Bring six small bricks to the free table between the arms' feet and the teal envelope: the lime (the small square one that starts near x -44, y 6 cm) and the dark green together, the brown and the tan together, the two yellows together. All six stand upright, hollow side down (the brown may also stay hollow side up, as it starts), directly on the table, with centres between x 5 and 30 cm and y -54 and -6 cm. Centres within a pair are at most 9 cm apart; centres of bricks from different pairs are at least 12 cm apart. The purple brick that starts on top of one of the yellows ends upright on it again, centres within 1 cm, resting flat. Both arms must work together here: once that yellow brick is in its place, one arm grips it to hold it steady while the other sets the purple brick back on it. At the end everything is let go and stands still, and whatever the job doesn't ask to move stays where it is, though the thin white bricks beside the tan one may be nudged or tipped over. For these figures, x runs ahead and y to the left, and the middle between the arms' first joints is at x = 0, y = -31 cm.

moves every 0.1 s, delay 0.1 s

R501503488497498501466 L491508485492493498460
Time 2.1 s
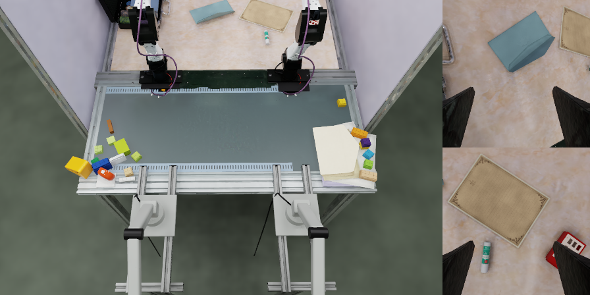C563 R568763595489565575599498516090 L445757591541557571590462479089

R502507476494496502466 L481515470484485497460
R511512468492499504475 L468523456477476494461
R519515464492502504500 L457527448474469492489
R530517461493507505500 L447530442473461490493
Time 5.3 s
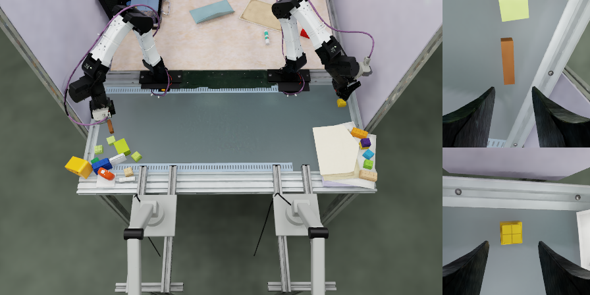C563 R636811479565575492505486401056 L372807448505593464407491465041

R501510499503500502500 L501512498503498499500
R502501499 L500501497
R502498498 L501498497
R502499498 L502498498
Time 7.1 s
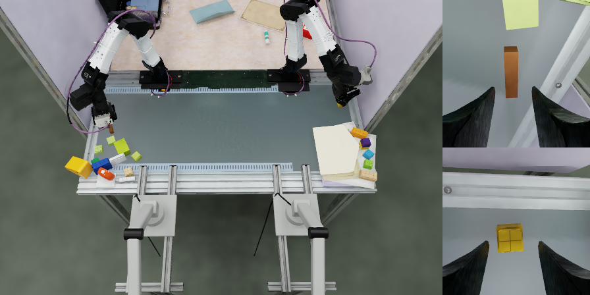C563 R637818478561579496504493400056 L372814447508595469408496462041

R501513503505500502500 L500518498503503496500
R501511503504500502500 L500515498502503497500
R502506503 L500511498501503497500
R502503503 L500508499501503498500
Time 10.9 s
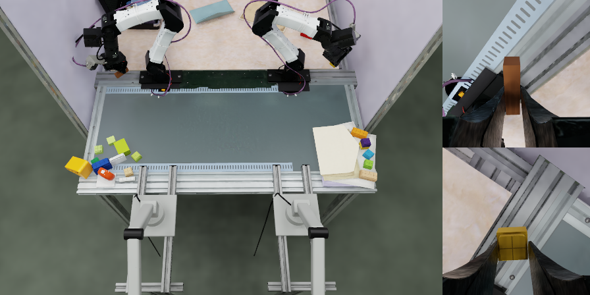C563 R626806525552578535559497419032 L389800510487597481441508580016

R469478560504467501490 L525504554509558495490
R465476558504466500490 L520504553509559498490
R463474556505465499490 L516503553509559501490
R464472556506465497490 L520504551509559501490
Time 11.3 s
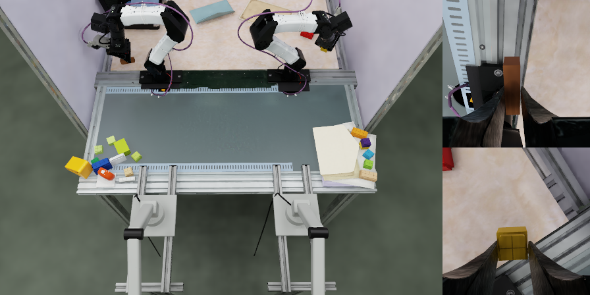C563 R615802543532578554586501448032 L396800524482598496496503600016

R466472556507464495490 L523504550509559500490
R462471554508464494490 L527507547508559498490
R459471553509464494490 L530509545507559496490
R457474550509465493490 L533509543507560496490
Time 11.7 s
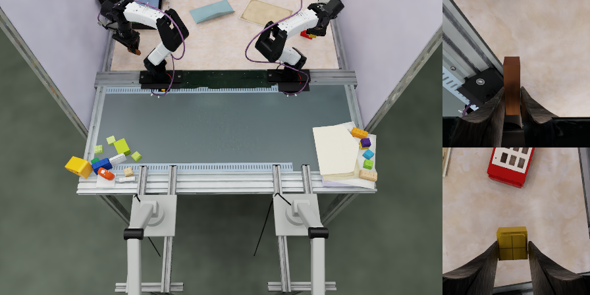C563 R599797558507574567599501488032 L403800536485598512552498585016

R457477548509467492490 L535508542508560496490
R452489542507468493490 L535502545511560498490
R448499538505468494490 L535497549513560500490
R446503535505469494490 L539497550514560501490
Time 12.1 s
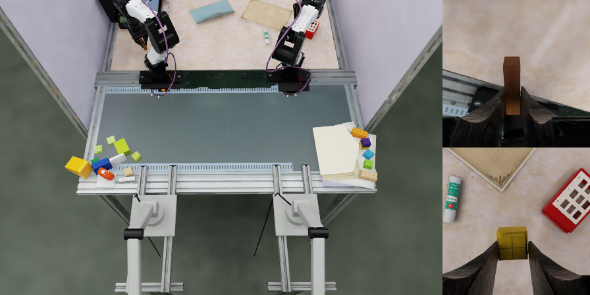C563 R581795568479572566595500530032 L412802545498598520591493541016

R446508533505471494490 L542497551514560501490
R446512531506472492490 L545496553516560501490
R444514529508473491490 L547496555517560501490
R443516525509474491490 L551496557519559502490
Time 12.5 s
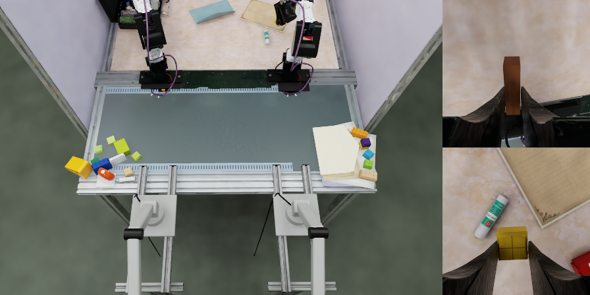C563 R560800573457572554577499564032 L422804554512597523598492482016

R443517523510476491490 L554495559521559503490
R450519517509480492490 L555496559521555505490
R455520513508482493490 L554496558521551506490
R470523510504489494490 L550501548517541504490
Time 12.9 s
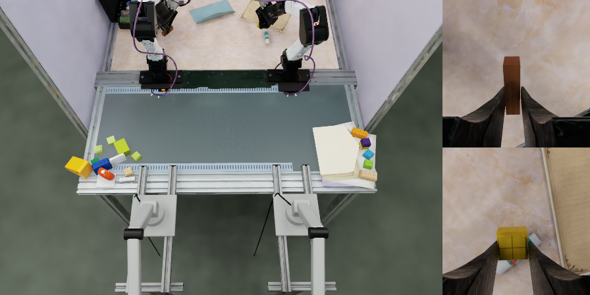C563 R543807574447574541557495582032 L433806566520595524577500437016

R480525509501494494490 L545505538512533503490
R495527511498499494490 L532520520503522500490
R505528512497503494490 L523532506495514498490
R509524511497504494490 L510532501492507498490
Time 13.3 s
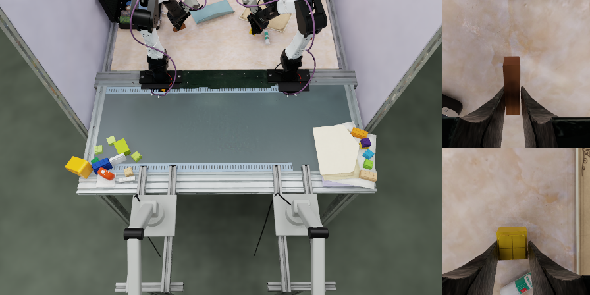C563 R535817572445578531546498589032 L445812576525594521548507413016

R508519509498503495490 L504528497492503498490
R507510508501503496490 L504516497495502497490
R507504509503503497490 L505507498498502496490
R506500509504502497490 L506502498500502495490
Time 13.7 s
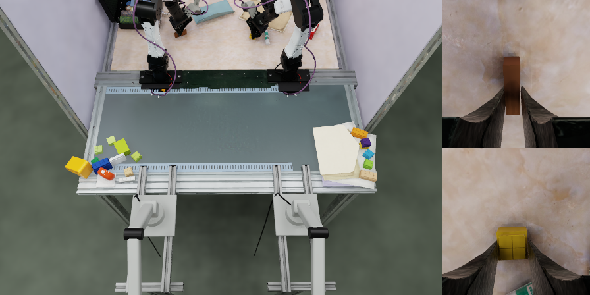C563 R535823572448581526547502588032 L445820576523596513547500412016

R506499509504502497490 L507501498500502495490
R506499509503502497490 L507501497500502495490
R506499509503502497490 L507501496499502496490
R506499508503502498490 L506501496499502496490
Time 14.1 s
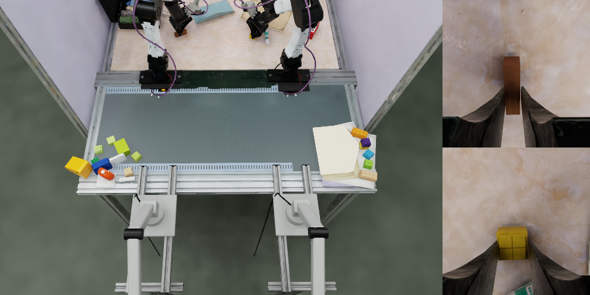C563 R535823573448581527547501588032 L445820576524596513547500412016

R504498507503502498490 L504500497500502497490
R502498505 L502500498
R500498503
R499498502
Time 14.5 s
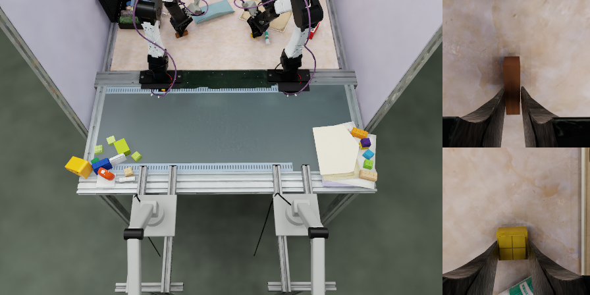C563 R537823574451582530549498587032 L446820576527595512545498411016

R498498501
R498498500
R498498500
R498498501
R499498501
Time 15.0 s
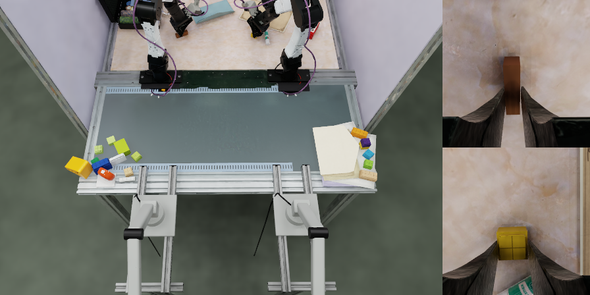C563 R537823575451582530549498587032 L446820576528595513545499411016

R499498501
R499498501
hold
hold
R499498501
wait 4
R500499501500500501525 L500500500499500501526
R500499500500500501525 L500500500499500501526
R500500500500499500521 L500500500500500501523
hold
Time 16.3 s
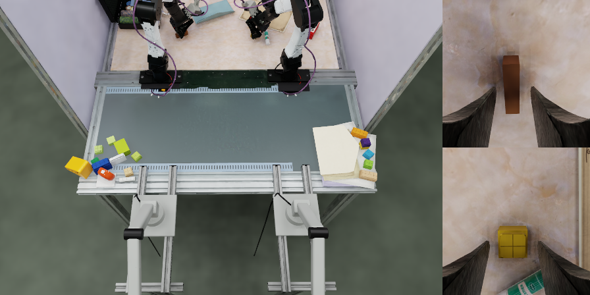C563 R537823575451582530549497587055 L446820575528595512545498411039

L500499502
L500499502
L500499502
R500486499505500503500 L500485502506500499500
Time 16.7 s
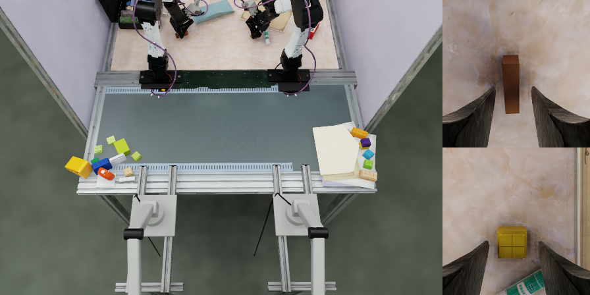C563 R537823575451582530549497587056 L446820575528595512545498411040

R500472498510500505500 L500471502512500497500
R502463489510501507500 L497460494514496496500
R504465477506501508500 L494458484512492496500
R519480464491509507500 L479474470501481498500
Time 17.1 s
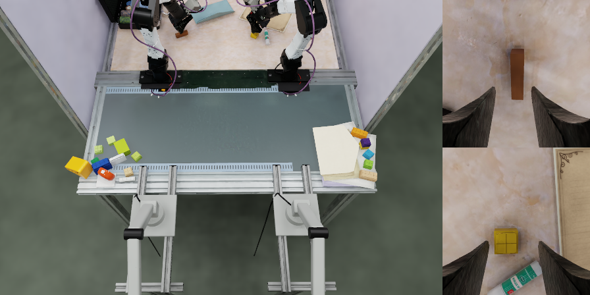C563 R536812577446574541549488586056 L446811576530592525545509411040

R533494456478518506500 L464490462492470499500
R552505453467532506500 L449503455484457499500
R562507451462541507500 L442508451481448497500
R568504452464549506500 L442508448482443496508
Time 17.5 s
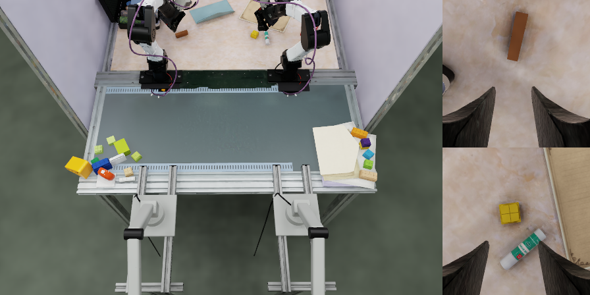C563 R546805570449574544565499576056 L437804567524591533568508427040

R570502452466553505500 L445508447483441496508
R564501449468555505500 L450508446485440497506
R560500448470556505500 L453507446486440498500
R553500446472557506500 L457507445487440499500
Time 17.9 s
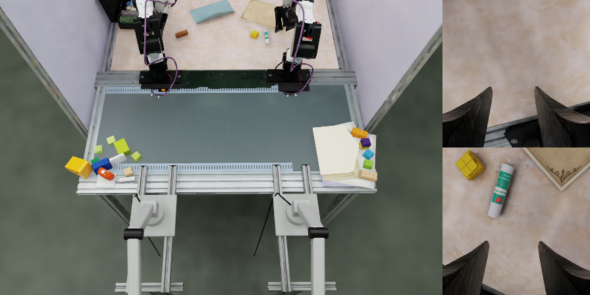C563 R567802564468583546593519531056 L422803554508595532597500477047

R549499445474558506500 L459507444488440499500
R544499445476559506489 L464507443488440500500
R540498445477559507489 L467506441488441500500
R535498444478559507492 L471505440489441502500
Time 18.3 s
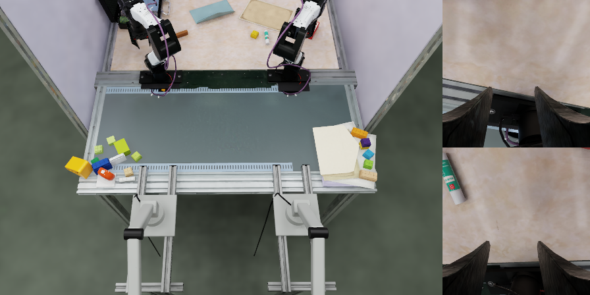C563 R584800555490590543592524470050 L410803541489597523593501537047

R533499443478559508500 L473504439489441503500
R529498442480559508500 L468497439491441507500
R527497442481559507500 L462490440493442512500
R525496441483559506500 L465489434491442512500
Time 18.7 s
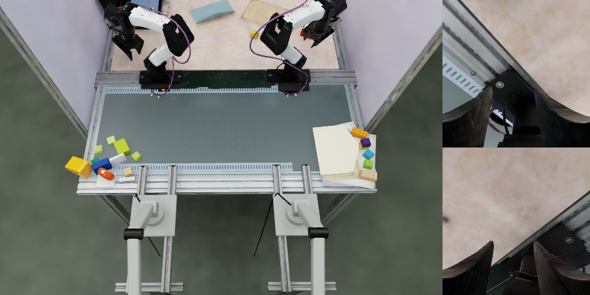C563 R600798543508595530557520420045 L401802527475597505554509584047

R523494440484559505500 L468489430489443511500
R528493436486560502500 L471486422487443511500
R532492433487561499500 L473485416485442512500
R531492427488561498500 L477484407484443513500
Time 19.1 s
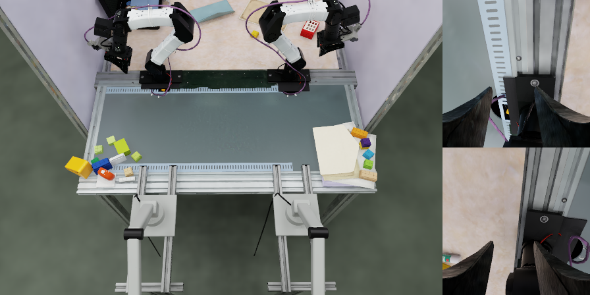C563 R613795527521597512501512401045 L394801508473594479496521598047

R530492422489561498500 L480481401482443514500
R529492412489560497500 L484481395482446515500
R528492406490558496500 L486481393482448515500
R526493400490553494500 L490483391482451516500
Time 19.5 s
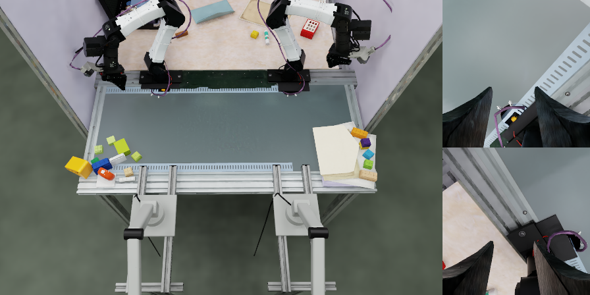C563 R626792503524597490443506418045 L389799483488589455443530576047

R525494398491549493500 L493484390482454517500
R525496400493543490500 L498486389481456520500
R527498401494539488500 L502486389480458521500
R521499398491535488500 L503486389479461525500
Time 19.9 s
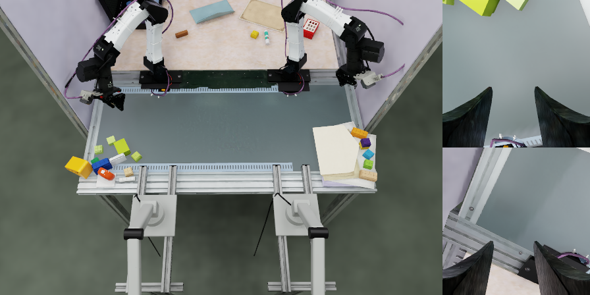C563 R636790471522594473412508454045 L388799453503582443412529538047

R516499393488533489500 L502486389479464528500
R516498392484529491500 L505487390477467529500
R518497392481525492500 L508486390476468529500
R530498409480518495500 L512489398477472527500
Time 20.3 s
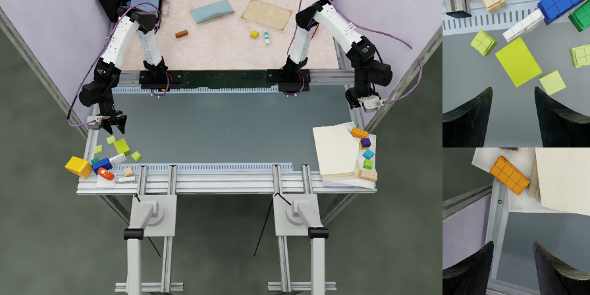C563 R642789439523588459403516481045 L390799423510575434401513500047

R540499426480512497500 L515491405479476525500
R538505449485508499500 L516497424483481519500
R532510465490505501500 L516503440487486514500
R512526480497506504500 L509517465494492507500
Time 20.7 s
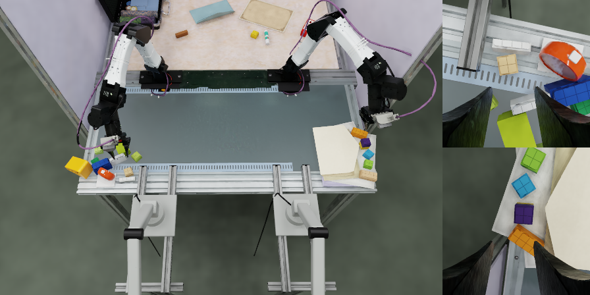C563 R654789419523580445403518486045 L396802399514568428403494475047

R495540487503507508500 L504529482500497502500
R487536491503508508500 L500524490
R487528494502507507500 L500516493500499501500
R488517495501507505500 L500506492
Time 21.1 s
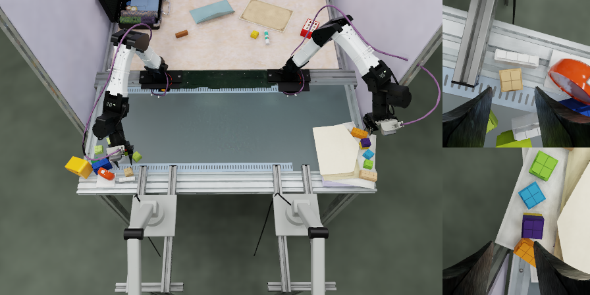C563 R657796416520582446402515486045 L398809395516570430404493471047

R488512495500506504500 L500501492497499502500
R488512496500506504500 L500501492497499502500
R488512496500506504500 L500501492497498502500
R489512496500506504500 L501501492497498501500
R490512497500505503500 L501501493497498501500
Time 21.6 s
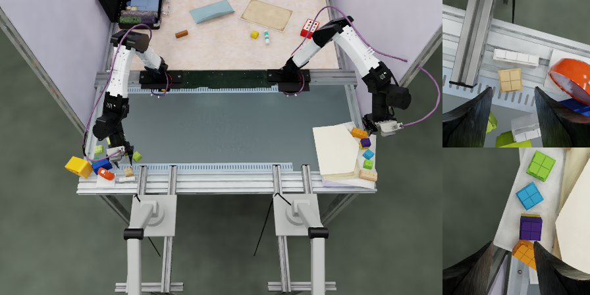C563 R656797415519582445402514487045 L397810394515570430404493472047

R492512498500504503500 L501502494
R495509500501502502500 L502500496
R498504500 L502499498
L502499499
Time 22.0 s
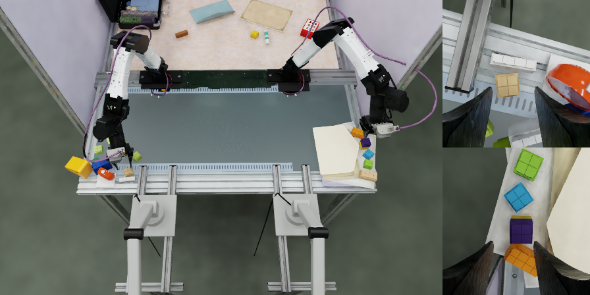C563 R654801415514582445401511491045 L397810393515569429405491471047

R501498500
R501498500
R501498500
R501498500
R501498500
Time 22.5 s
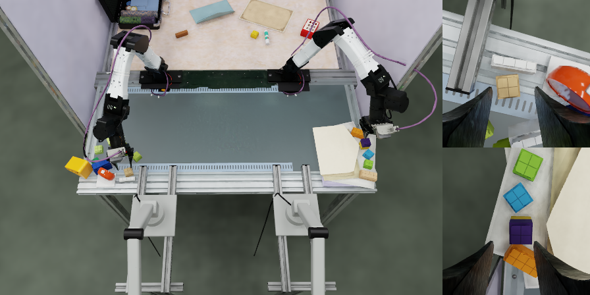C563 R654801414514582445401511492045 L397810392516568429405491471047

R501498500
R501498500
R501498500
R501498500
R501498500
R501498500
R501498500
R501498500
R501498500
R501498500
R500503499500500501500 L501505500501501499500
R499508498501500502500 L501509500502502498500
R498515498503500503500 L502517500503502498500
R498523498504500504500 L502523500504502497500
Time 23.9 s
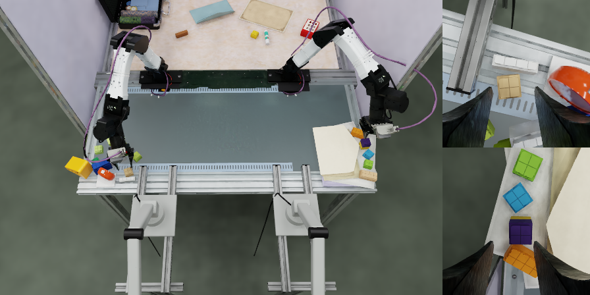C563 R653801414514582445401511492045 L398811393516569429405492470047

R498527498505500504500 L501524499504502497500
R499527499504500504500 L500523499504502498500
R500521500503499503500 L500517498502502498500
R500517500503499503500 L499511497501502499500
